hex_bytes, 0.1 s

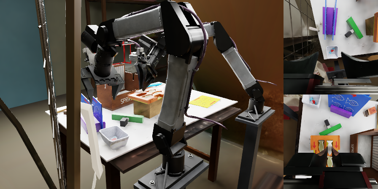R -1 295 1016, -49 69 -53, -75 -2 66, 14. L -143 264 789, -27 87 42, 85 0 53, 85. Camera 427, 0 31 95, 100 1 0

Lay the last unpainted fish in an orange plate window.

7E780081C800800800E77800800800800800800095
